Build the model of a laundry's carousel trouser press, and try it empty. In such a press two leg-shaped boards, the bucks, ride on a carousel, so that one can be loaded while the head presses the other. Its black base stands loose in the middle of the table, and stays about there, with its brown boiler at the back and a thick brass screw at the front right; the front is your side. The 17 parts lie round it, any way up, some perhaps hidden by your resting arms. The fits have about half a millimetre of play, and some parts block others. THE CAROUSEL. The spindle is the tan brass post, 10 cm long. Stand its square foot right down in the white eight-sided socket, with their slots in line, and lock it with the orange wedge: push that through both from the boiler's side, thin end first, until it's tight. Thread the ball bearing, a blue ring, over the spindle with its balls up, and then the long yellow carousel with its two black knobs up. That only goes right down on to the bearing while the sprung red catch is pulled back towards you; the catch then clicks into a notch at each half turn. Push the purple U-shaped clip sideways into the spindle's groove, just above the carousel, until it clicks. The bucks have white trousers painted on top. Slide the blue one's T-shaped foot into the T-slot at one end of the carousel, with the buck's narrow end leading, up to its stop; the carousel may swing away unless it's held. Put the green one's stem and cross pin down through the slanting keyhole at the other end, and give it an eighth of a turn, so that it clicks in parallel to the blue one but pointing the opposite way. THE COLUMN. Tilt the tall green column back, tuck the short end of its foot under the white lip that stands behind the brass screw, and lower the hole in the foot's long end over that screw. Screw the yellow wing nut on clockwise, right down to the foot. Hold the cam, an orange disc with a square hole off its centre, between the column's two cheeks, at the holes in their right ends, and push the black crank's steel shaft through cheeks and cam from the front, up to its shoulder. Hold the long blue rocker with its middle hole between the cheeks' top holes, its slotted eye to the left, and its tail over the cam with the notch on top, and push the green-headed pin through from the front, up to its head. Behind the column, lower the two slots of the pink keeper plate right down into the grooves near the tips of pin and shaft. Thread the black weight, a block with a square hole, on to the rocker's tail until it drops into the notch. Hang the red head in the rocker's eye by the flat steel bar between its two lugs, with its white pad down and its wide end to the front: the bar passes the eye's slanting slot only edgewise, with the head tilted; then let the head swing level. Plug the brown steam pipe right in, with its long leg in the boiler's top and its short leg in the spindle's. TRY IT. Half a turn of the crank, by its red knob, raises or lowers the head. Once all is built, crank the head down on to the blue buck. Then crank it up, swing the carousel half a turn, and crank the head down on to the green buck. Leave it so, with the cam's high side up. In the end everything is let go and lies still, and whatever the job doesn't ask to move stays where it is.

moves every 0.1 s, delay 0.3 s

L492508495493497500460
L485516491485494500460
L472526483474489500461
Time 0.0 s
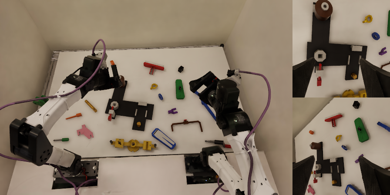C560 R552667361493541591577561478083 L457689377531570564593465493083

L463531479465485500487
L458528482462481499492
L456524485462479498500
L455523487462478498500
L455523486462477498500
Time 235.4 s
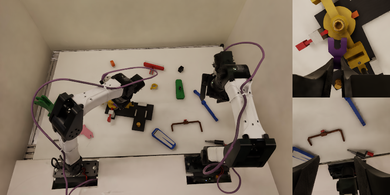C560 R567683354506594533599499484063 L462713361461586533562498578012

L496501504
L497501503
L497501503
L498501502
L498501502
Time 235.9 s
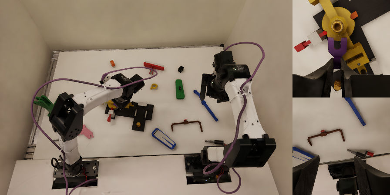C560 R567683354506594533599499484063 L462714362462586533563498578012

L498501502
L498501501
hold
hold
hold
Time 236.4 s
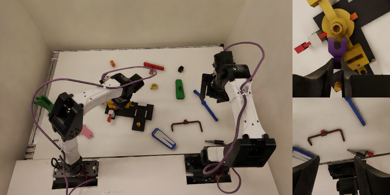C560 R567683354506594533599499484063 L461714362461586533563499577012

hold
L499501501
L498500502
L497500502
L497501502
L498501502
L499500502
hold
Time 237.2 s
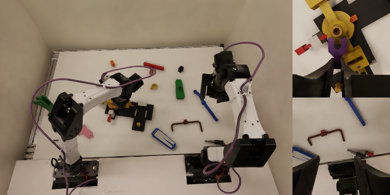C560 R567683354506594533599499484063 L460714363461586533563499577012

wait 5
L499499501
L498499502
L497499502
L497499502
L496499503
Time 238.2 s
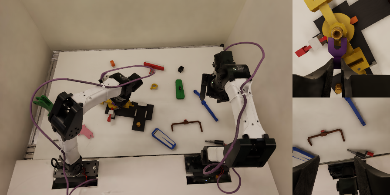C560 R567683354506594533599499484063 L460714363461586533563499577012

L495499504
L494498504500500501490
L494498503501499501490
L497498502
L498498501
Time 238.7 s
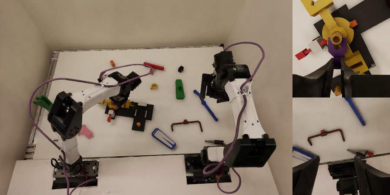C560 R567683354506594533599499484063 L458714365461586533563499578012

L498498501
L499498501
L499498500
L499498501
L499498501
L499498500
L499498500
L499498500
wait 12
L498501501
L497503503499499500490
L494502505500499501490
L492501507
L490501508501499502490
L488500510502500503490
L487500511502500504490
L485499512503500504490
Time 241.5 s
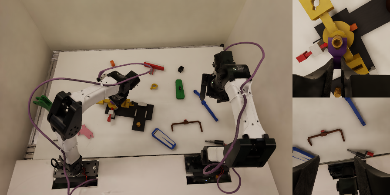C560 R567683354506594533599499484063 L457714366460586533562499578012

L485499511503500504490
L487499510503500504490
L490499507502501504490
L490499507502500503490
L490499507502500503490
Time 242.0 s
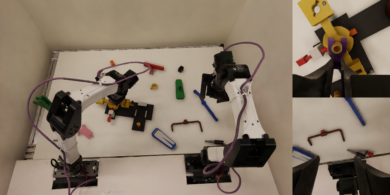C560 R567683354506594533599499484063 L455714367459585533562499579012

L491499507502500503490
L491499507502500503490
L491499506502500503490
L492499506502499503490
L492499506502499503490
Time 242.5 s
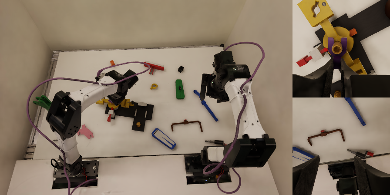C560 R567683354506594533599499484063 L455714367460585533563499578012

L492499506502499503490
L492499506502499503490
L496499503501499501490
L500500500500500500490
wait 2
L499500500500500500514
L499500500500500500512
L500500500500500500511
L506504495497500497500
L512508492495501496500
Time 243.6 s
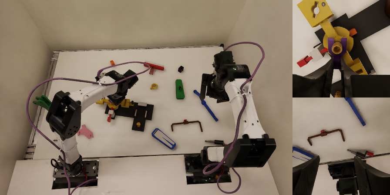C560 R567683354506594533599499484063 L453713368457583536563499578023

L513509491495502496500
L515505490495501496500
L515500489495501496500
L517492488496501497500
L519483489498500497500
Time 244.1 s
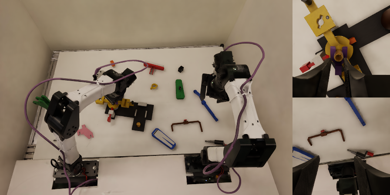C560 R567683354506594533599499484063 L452712369456582536562498578023

L519479491499499496500
L517481491499498496500
L512487491498498497500
L510490492498498498500
L509494495499498497500
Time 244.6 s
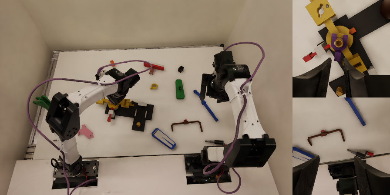C560 R567683354506594533599499484063 L456707365458583536564499577023

L509497497499498497500
L508499498499498497500
L508499499499499497500
L509499500499499497500
L509499500500499496500
